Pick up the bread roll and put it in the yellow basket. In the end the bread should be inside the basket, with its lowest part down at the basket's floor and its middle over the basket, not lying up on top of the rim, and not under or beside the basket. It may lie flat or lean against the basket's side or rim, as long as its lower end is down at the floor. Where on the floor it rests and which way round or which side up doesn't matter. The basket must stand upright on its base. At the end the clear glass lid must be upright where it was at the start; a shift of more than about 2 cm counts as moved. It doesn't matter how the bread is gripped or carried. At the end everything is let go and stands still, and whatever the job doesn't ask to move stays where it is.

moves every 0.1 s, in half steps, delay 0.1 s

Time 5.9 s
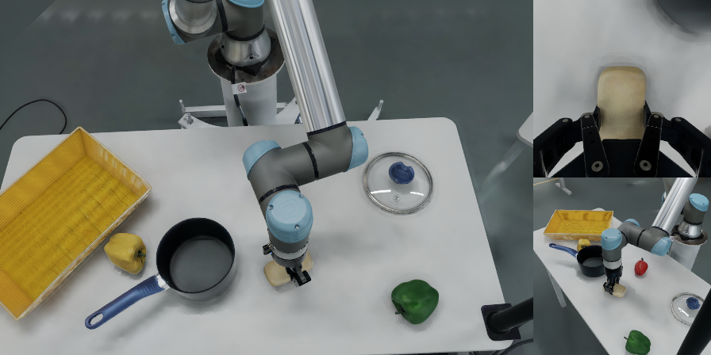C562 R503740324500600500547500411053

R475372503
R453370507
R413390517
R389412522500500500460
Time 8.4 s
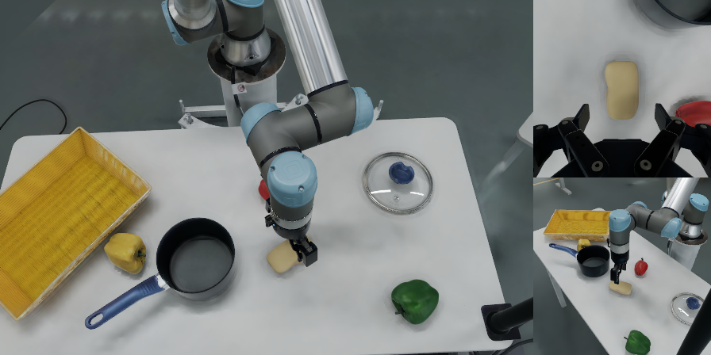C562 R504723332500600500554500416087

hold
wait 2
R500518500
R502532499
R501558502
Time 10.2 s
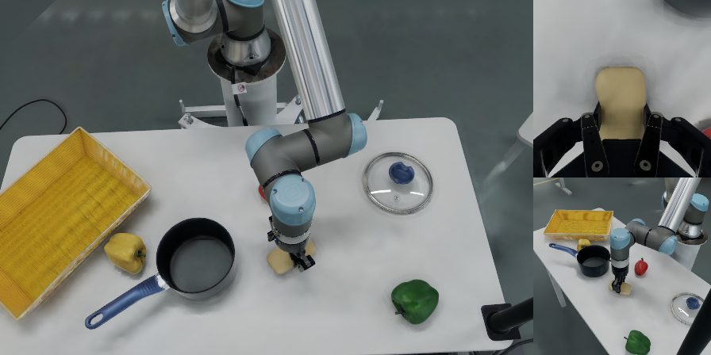C562 R505742332500600500553500415053

R498502501500500500460
R498484501
R500468500
R498426501
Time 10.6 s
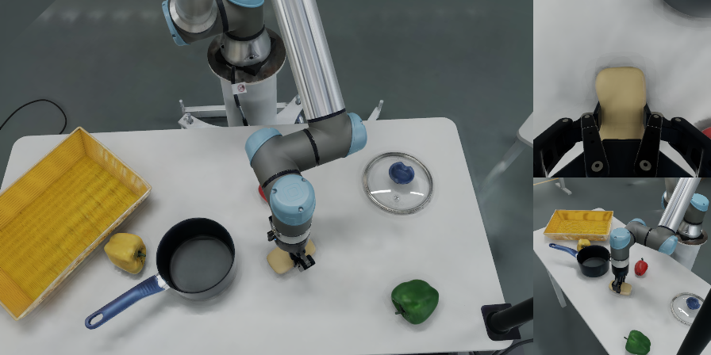C562 R505742332500600500553500415053

R499396498
R476368501
R454364504
R414384511
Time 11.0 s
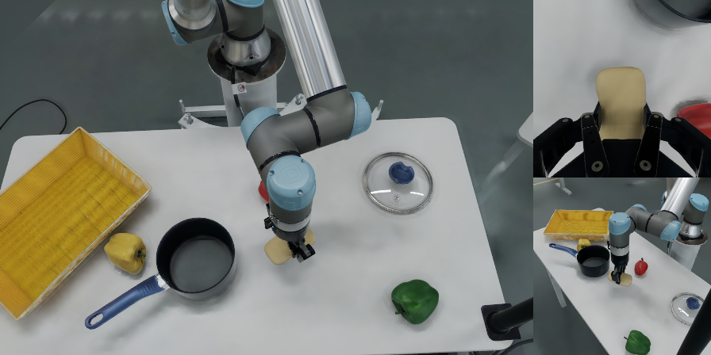C562 R504726333500600500553500415053

R390408516
R365444520
R357464521
R351486523
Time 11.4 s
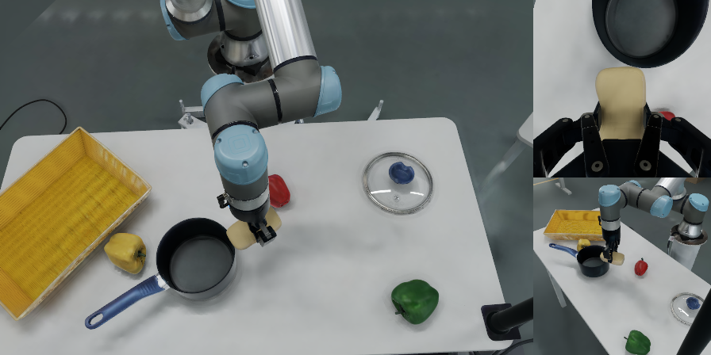C562 R482708336500600500553500415053

R351492523
R352496525
R353496524
R352496525
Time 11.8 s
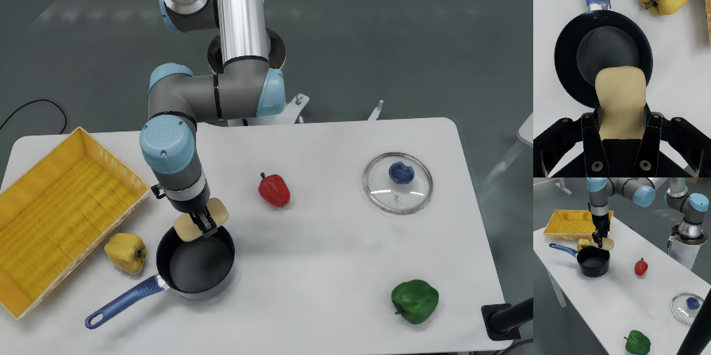C562 R455707340500600500553500415053

R352496522
R351496523
R352498522
R351498523
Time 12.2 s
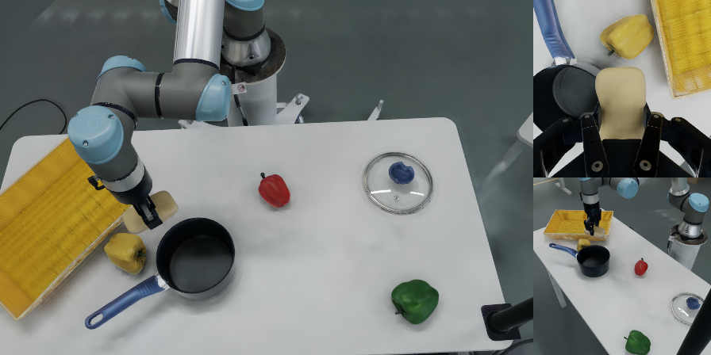C562 R428707345500600500553500415053

R351498523
R351504523
R352508522
R354522521
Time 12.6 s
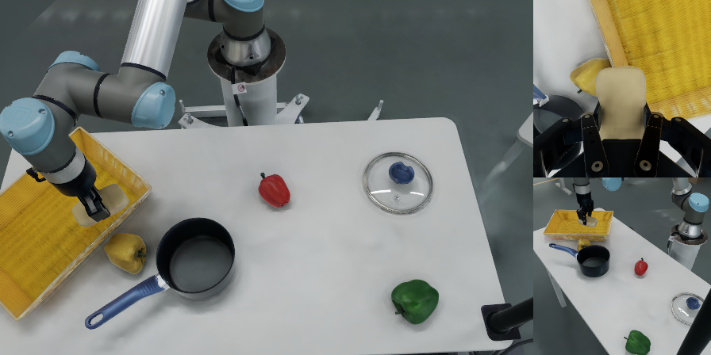C562 R401707349500600500553500415053

R355532522
R369556522
R381572518
R415586513
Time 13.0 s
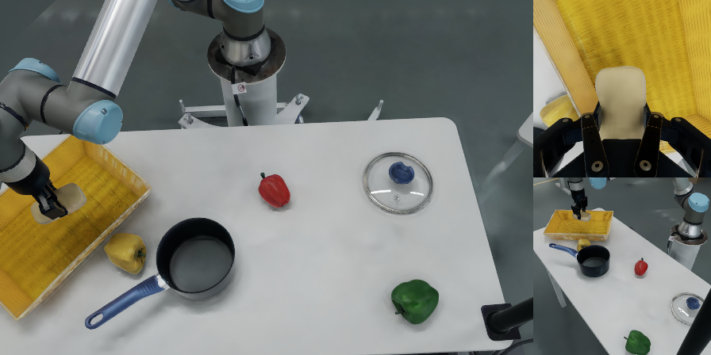C562 R376715353500600500553500415053

R439590508
R471584504
R485576503
R497556502
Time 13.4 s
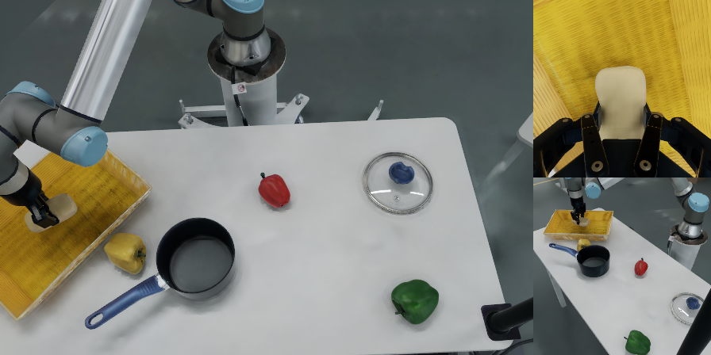C562 R366731354500600500553499415053

R497542502
R498530501
R498526501
R500516500
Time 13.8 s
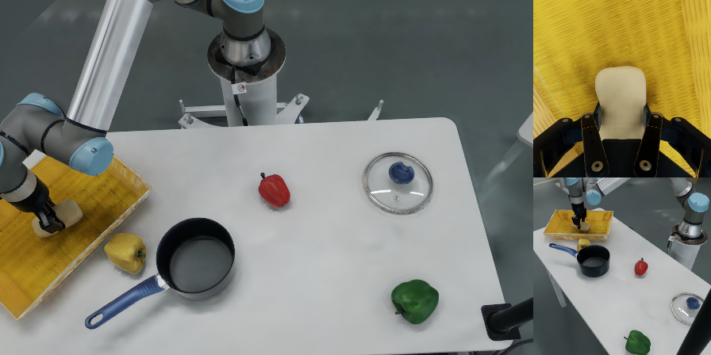C562 R365738354500600500553500415053

R500506500
hold
hold
R498500501500500500534
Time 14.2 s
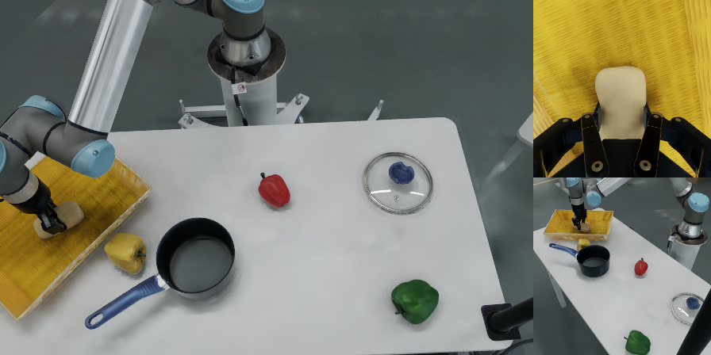C562 R365740354500600500553500415053

R498500501500500500534
R500498500500500500534
R500498500500500500529
R500484500500500500516
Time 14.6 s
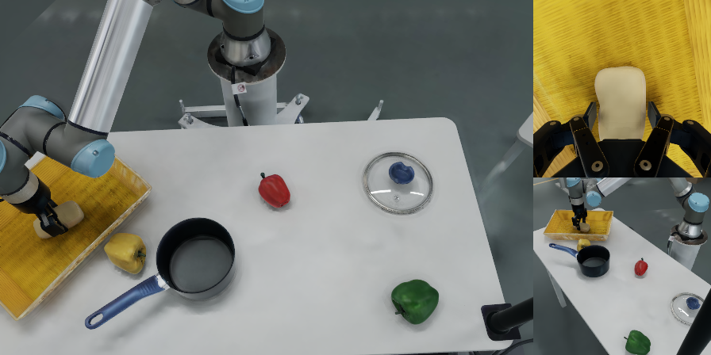C562 R365740354500600500553500415077

R499468498
R499428498
R499402498
R499378498
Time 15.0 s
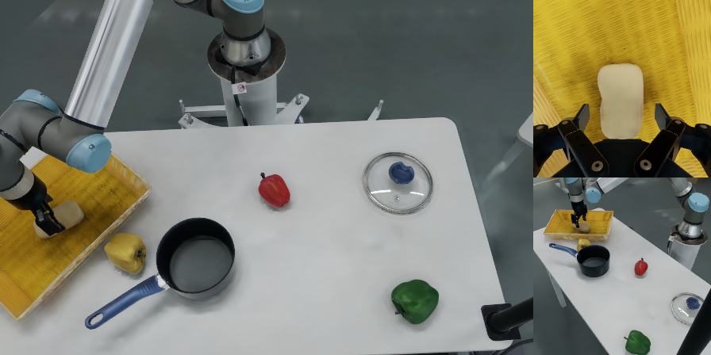C562 R366733355501600500553500415087

R498374497
R498384497
R499402498
R498434501
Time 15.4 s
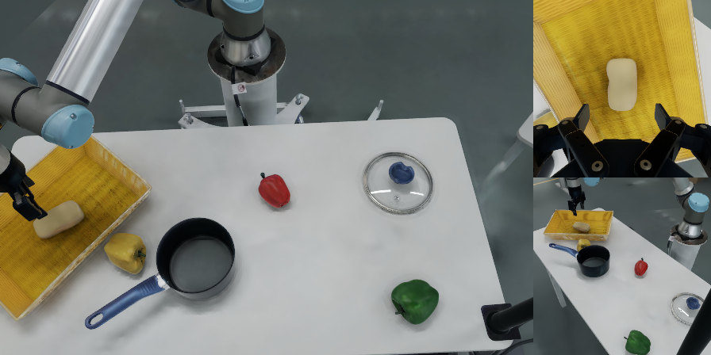C562 R366712354500600500553500415087

R497454500
R497478500
R499488498
R500496500
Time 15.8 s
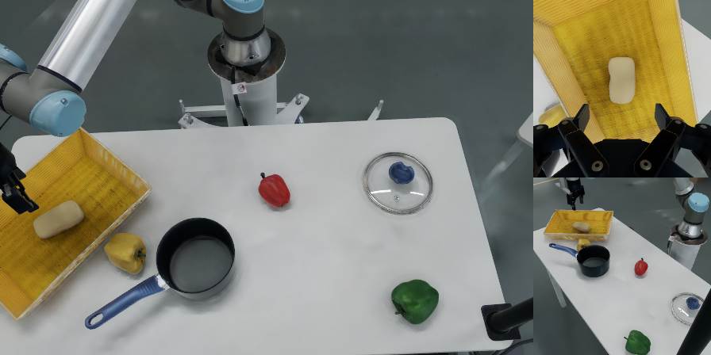C562 R365705354500600500553500415087

R500496500
hold
hold
hold
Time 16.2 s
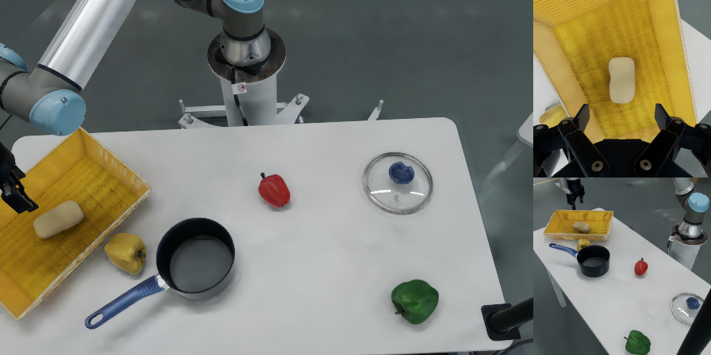C562 R365704354500600500553500415087

hold
hold
hold
hold
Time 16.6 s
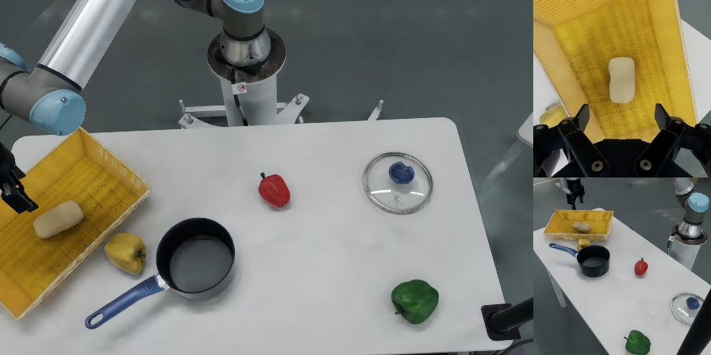C562 R365704354500600500553500415087

hold
hold
hold
hold
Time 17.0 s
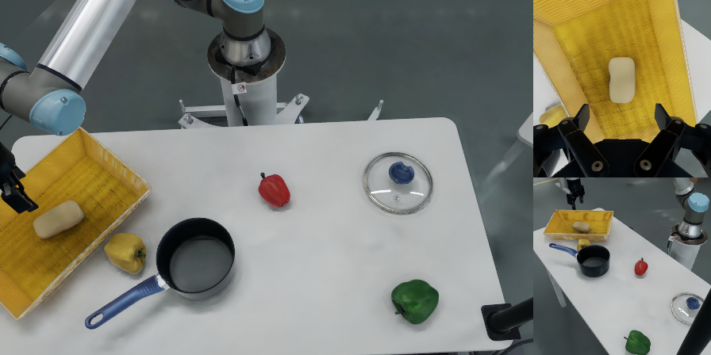C562 R365704354500600500553500415087

hold
hold
hold
hold
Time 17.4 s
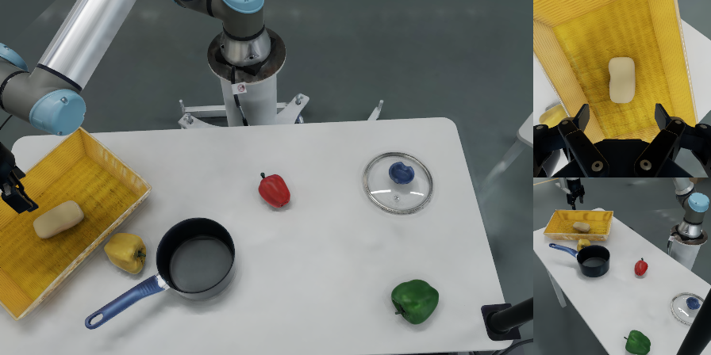C562 R365704354500600500553500415087

done
